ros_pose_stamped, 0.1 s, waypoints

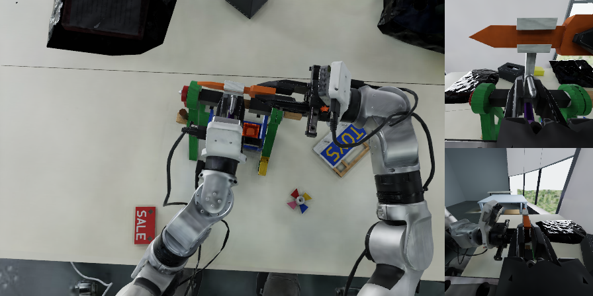R 367 -19 274, 7 100 1, 100 -7 3, 9. L 386 22 223, 100 -9 4, -9 -100 1, 10. Camera 145 19 834, 24 2 -97, 10 -100 0
right_pose: {position: {x: 0.3671, y: -0.0186, z: 0.2743}, orientation: {x: -0.508, y: -0.488, z: -0.524, w: 0.478}}
right_gripper: {position: 0.0089}
left_pose: {position: {x: 0.3863, y: 0.0215, z: 0.2229}, orientation: {x: 0.692, y: -0.026, z: 0.721, w: 0.034}}
left_gripper: {position: 0.0097}

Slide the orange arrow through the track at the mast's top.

right_pose: {position: {x: 0.3671, y: -0.0101, z: 0.2752}, orientation: {x: -0.512, y: -0.487, z: -0.523, w: 0.477}}
right_gripper: {position: 0.0000}
left_pose: {position: {x: 0.3862, y: 0.0212, z: 0.2229}, orientation: {x: 0.693, y: -0.028, z: 0.720, w: 0.031}}
left_gripper: {position: 0.0000}
